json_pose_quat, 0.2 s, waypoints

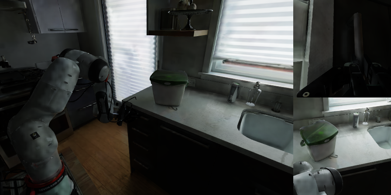R 628 161 -76, 84 -44 -31, -37 -5 -93, 15. Camera 27 -575 548, 61 66 -44, 73 -68 -1
{"arm": {"position": [0.628, 0.161, -0.076], "rotation": [0.248, -0.489, 0.645, -0.532], "gripper": 0.015}}

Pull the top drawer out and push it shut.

{"arm": {"position": [0.633, 0.162, -0.075], "rotation": [0.255, -0.481, 0.639, -0.544], "gripper": 0.044}}
